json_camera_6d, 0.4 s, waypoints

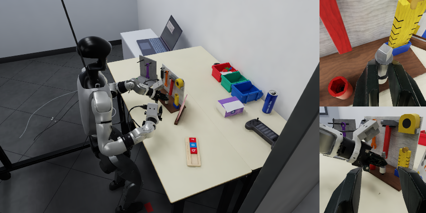R -16 0 1224, 21 -66 72, 98 13 -16, 40. L 41 -47 1398, 86 30 41, 15 62 -77, 11. Camera 913, 0 -77 -64
{"right": {"position": [-0.016, 0.000, 1.224], "rotation": [-0.009, -0.739, -0.674, 0.978, 0.134, -0.160], "gripper": 0.040}, "left": {"position": [0.041, -0.047, 1.398], "rotation": [0.484, -0.723, -0.493, 0.153, 0.625, -0.766], "gripper": 0.011}}

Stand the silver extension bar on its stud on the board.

{"right": {"position": [-0.016, 0.000, 1.224], "rotation": [-0.008, -0.738, -0.675, 0.978, 0.134, -0.158], "gripper": 0.040}, "left": {"position": [0.041, -0.043, 1.405], "rotation": [0.480, -0.717, -0.505, 0.151, 0.635, -0.758], "gripper": 0.000}}
